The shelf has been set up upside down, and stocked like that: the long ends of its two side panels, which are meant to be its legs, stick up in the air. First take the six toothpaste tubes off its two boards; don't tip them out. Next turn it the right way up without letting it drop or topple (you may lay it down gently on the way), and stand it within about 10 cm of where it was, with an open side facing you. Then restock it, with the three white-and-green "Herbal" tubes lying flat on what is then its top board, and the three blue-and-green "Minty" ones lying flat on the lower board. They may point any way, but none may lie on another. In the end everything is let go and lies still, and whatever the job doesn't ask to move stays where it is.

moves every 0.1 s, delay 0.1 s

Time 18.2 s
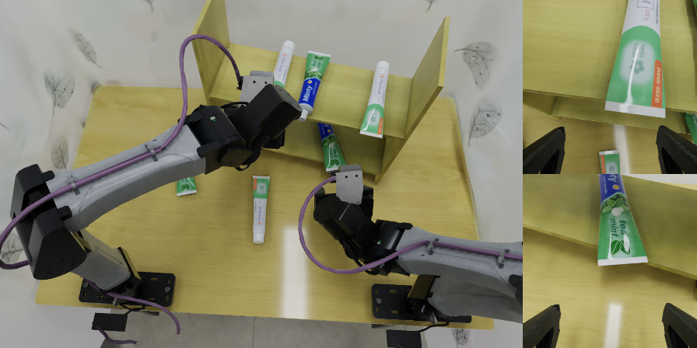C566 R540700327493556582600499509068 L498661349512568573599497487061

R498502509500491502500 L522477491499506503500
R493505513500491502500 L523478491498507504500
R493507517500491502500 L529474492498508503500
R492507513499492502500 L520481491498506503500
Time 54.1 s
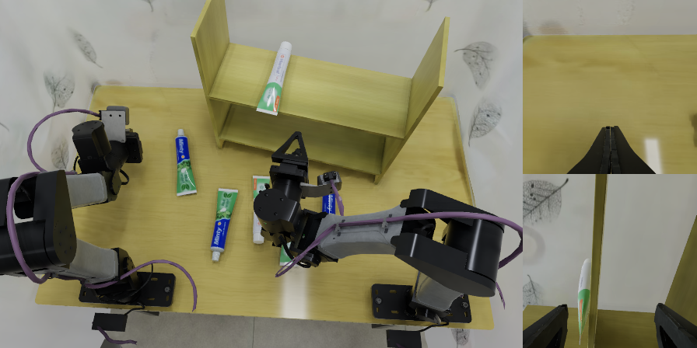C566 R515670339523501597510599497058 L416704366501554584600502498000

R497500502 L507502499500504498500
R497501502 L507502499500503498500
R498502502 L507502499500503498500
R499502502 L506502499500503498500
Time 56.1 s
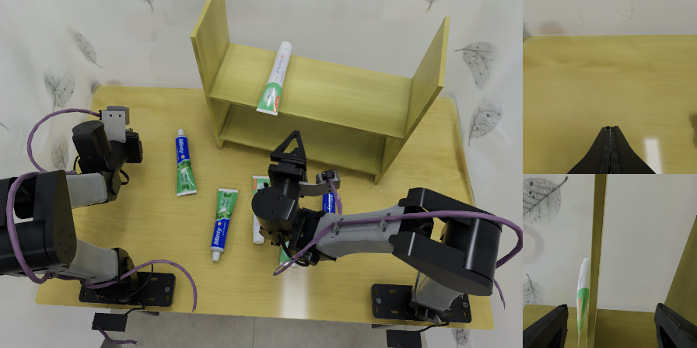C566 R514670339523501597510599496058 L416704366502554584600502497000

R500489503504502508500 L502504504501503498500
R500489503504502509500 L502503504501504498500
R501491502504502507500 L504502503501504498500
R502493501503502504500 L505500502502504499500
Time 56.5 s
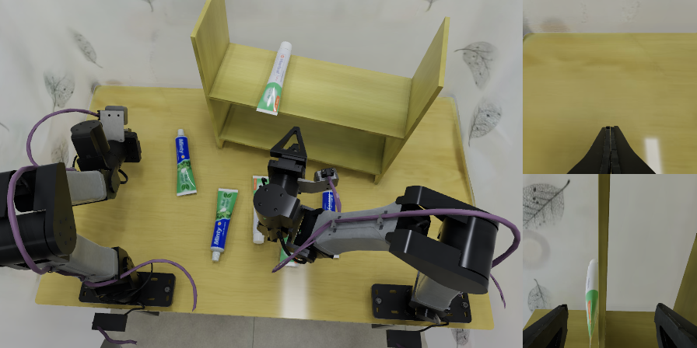C566 R514668341524500597503600499058 L414705367501554584600501498000

R502495500502502502500 L507499501502504499500
R503496499 L507501500501504498500
R503497499 L507502499500504498500
R503498499 L508503499500504498500
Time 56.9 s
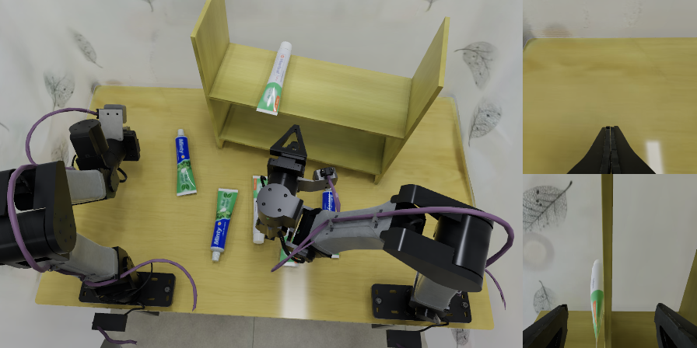C566 R513667341525499597501600501058 L413704367501553585600502498000

R503498499 L507503499500504498500
R503498499 L507503499500504498500
R503499499 L507503498499504498500
R503499499 L507503498499504498500
R503499499 L507503498499503498500
R503499499 L507503498499503498500
R503499499 L507503498499503498500
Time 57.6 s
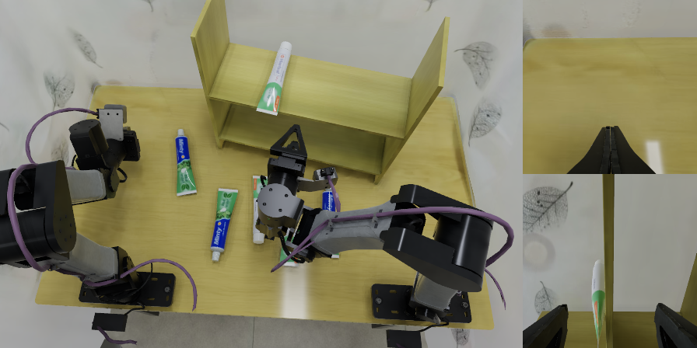C566 R514666341525498597501600501058 L414704367501553585600502497000

R502499499 L507503498499503498500
L507503498499503498500
L507503498500503498500
L507503498499503498500
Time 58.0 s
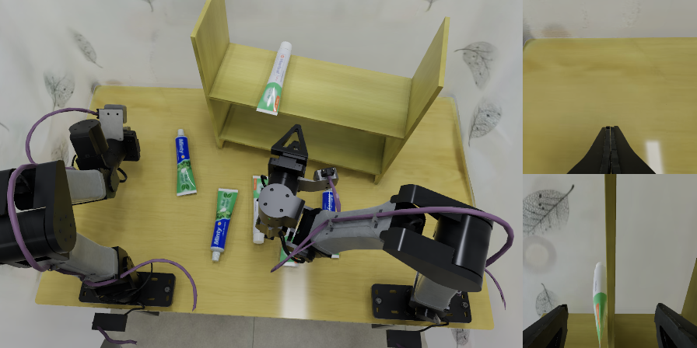C566 R514666341526498597501600502058 L414704367502553585600502497000

L506503498499503498500
L505503498
L505503498
L504503498
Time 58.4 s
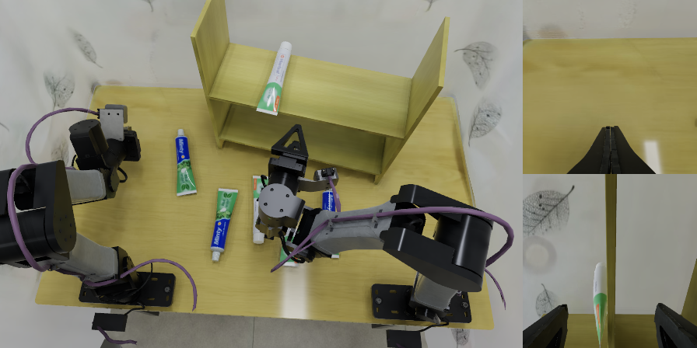C566 R514666341526498596501600502058 L414704367503553585600501496000

L504503498
L503503498
L503503498
L503503498
L503503498
L507500497499501499540
L511497495499501499540
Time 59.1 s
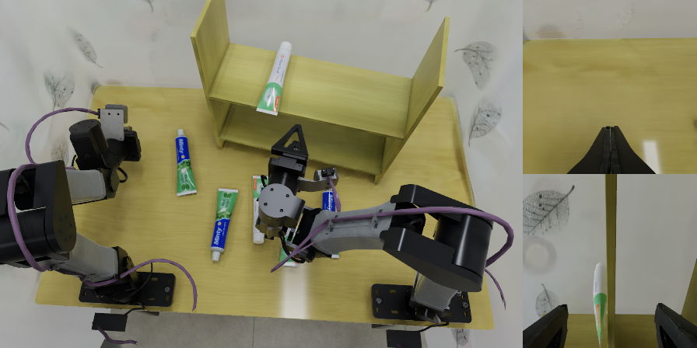C566 R514666341526498596501600502058 L415704367504553585600500495009

L522487492498501499540
L533476489499501500524
L544466485498500500514
L548464483496499499500
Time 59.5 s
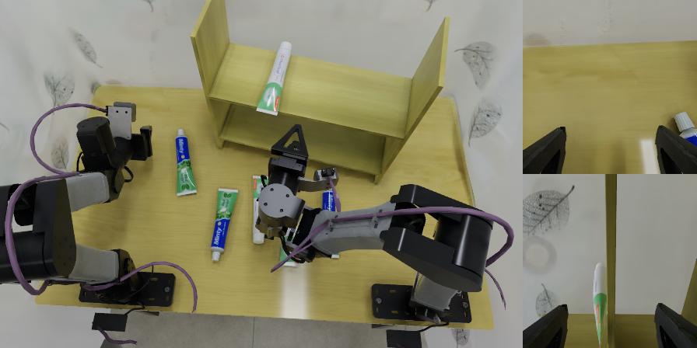C566 R514666341526498596501600502058 L421700366507553585600501492060

L550464482493498499500
L548466482492496499500
L545469481490496500500
L543471481490495501500
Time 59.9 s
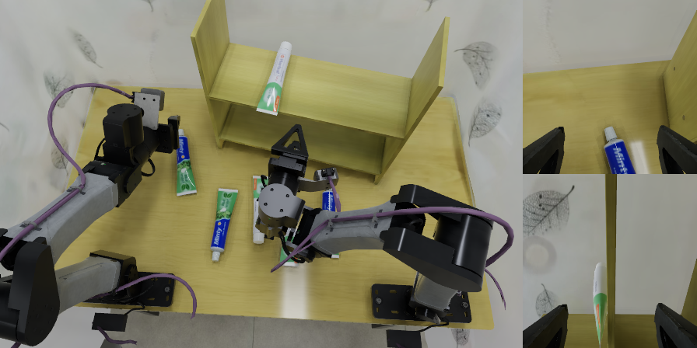C566 R514666341526498596501600502058 L444682363515551585599499483062

L542469482491496502500
L542466484492496502500
L541467486492497503500
L541470488492497504500
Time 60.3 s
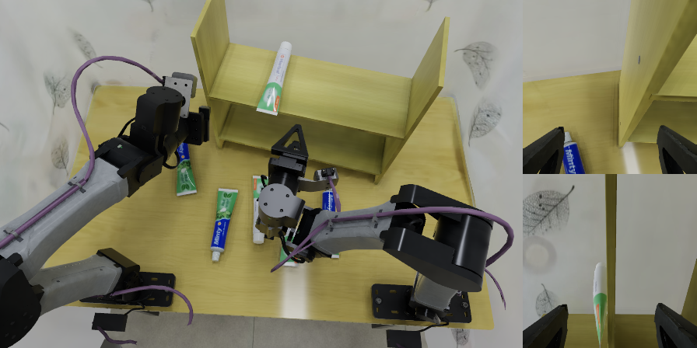C566 R514666341526498596501600502058 L464667359520555581598497478062

L542470487493498504500
L542469488493499504500
L541468489494499504500
L540468490494500505500
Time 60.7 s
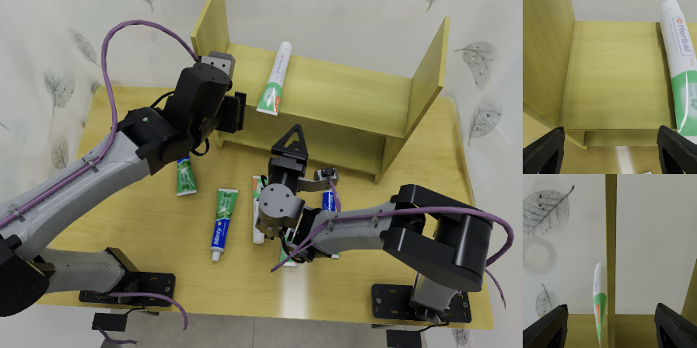C566 R514666341526498596501600502058 L480655357523558578596497474062

L533478492495499505500
L523488494495499505500
L511499495496498506500
L506507500497497505500
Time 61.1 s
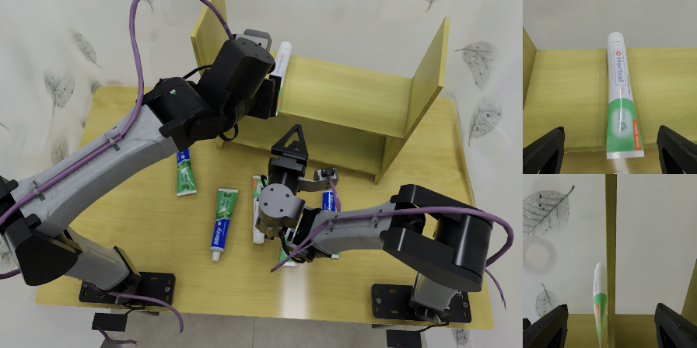C566 R514666341526498596501600502058 L496643356526560575595496470062

L505511504498497504500
L505512506499497503500
L505509507500498503500
L505505507
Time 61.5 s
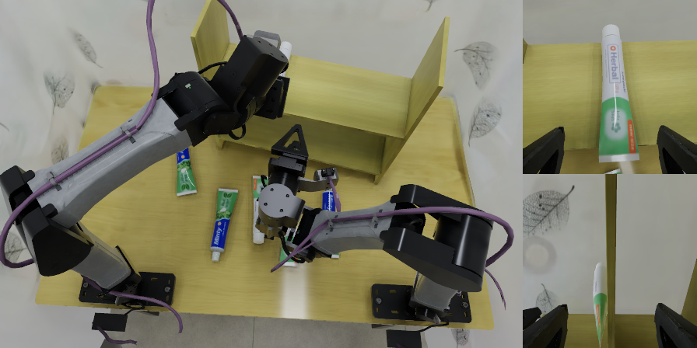C566 R514666341526498596501600502058 L499646357524564573595498470062

L503500506
L503500506502498500500
L503501507502498500500
L504502508502498500500
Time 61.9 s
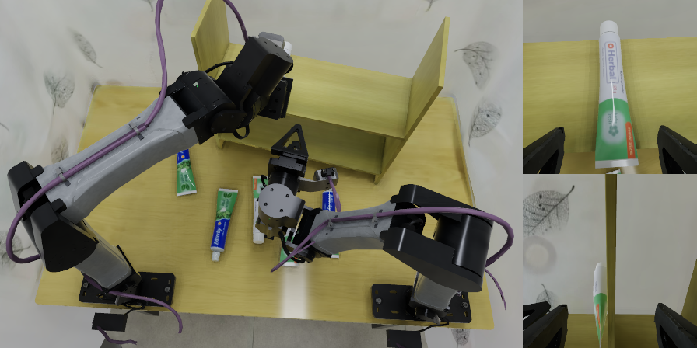C566 R514666341526498596501600502058 L500648358523564573595499470062

L504503508
L503501506
L502498505502498499500
L501498504502498499500
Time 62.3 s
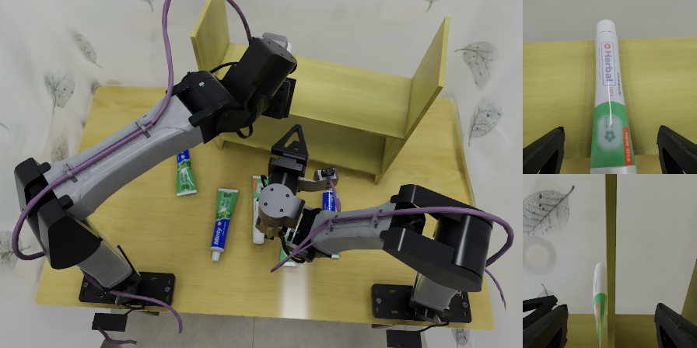C566 R514666341526498596501600502058 L501649359523564573595499470062

L500498504
L500498503
L500499503
L500499503
L500499503
L500499503
L500499503
L500499503
L500499503
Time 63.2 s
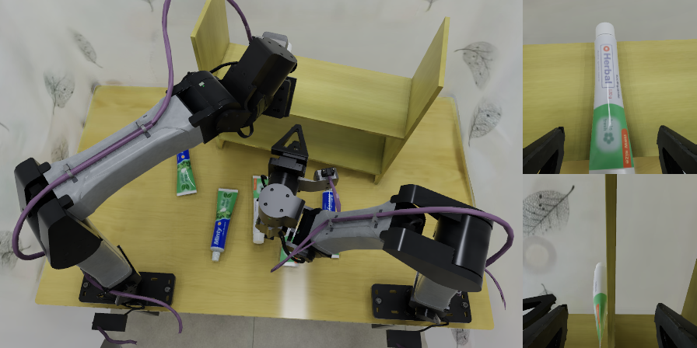C566 R514666341526498596501600502058 L502649359524564573595498470062

L499499502
L499498501
L499498501
hold
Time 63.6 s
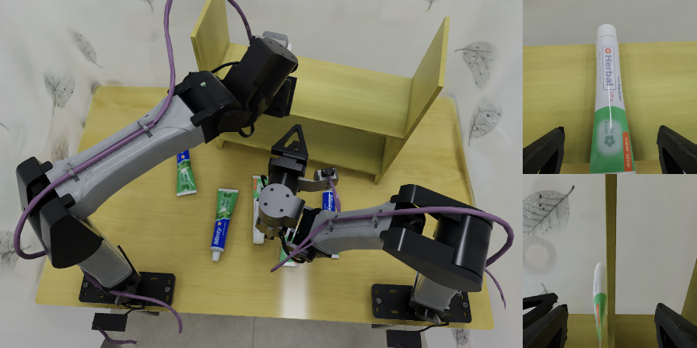C566 R514666341526498596501600502058 L502649360523563574596499471062

hold
L500501503
L501503506
L504508515500498500500
L505513523
L506518528500498500500
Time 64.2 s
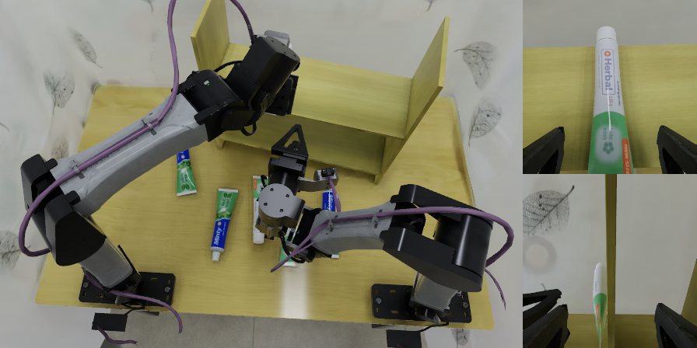C566 R514666341526498596501600502058 L502650361523563574596499472062

L506521528501498500500
L507521522
L507521517
L504519511
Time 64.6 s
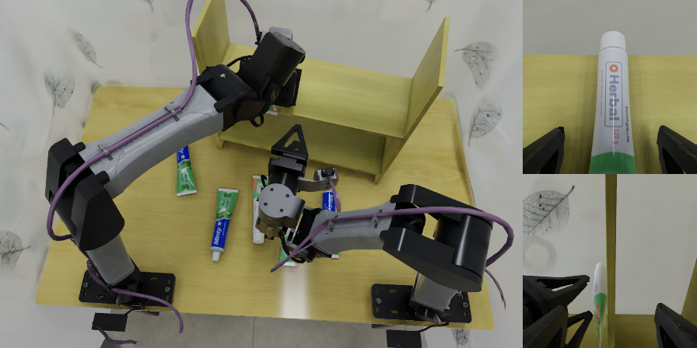C566 R514666341526498596501600502058 L504657370519563575597499476062

L502522507
L501520503
L501516501498502501500
L500513499498502501494
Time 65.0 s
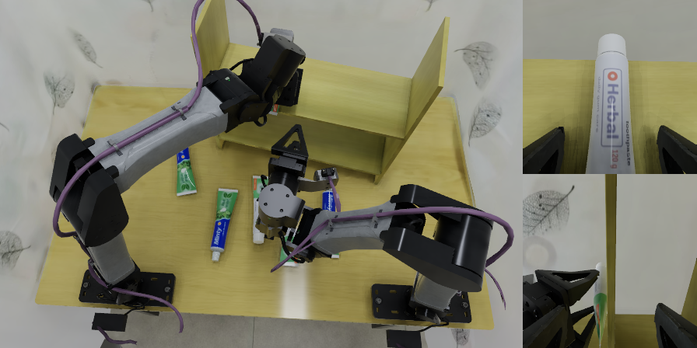C566 R514666341526498596501600502058 L505660373520561577597498476062

L499512499498502502494
L498512498497502502488
L498513498497502502488
L498513498497502502488
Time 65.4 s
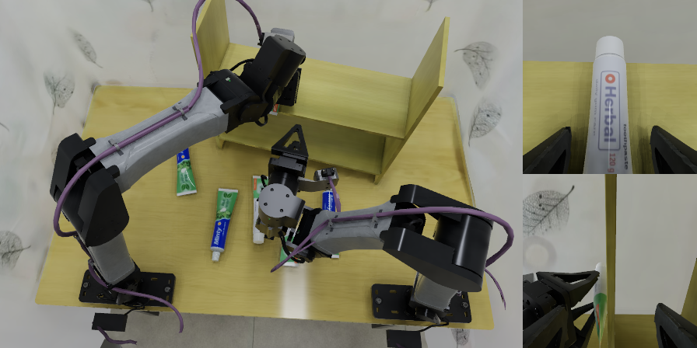C566 R514666341526498596501600502058 L506660373520560577597498476050

L498513498497502502488
L498511497497502503488
L498510497497502503488
L498504496497502502488
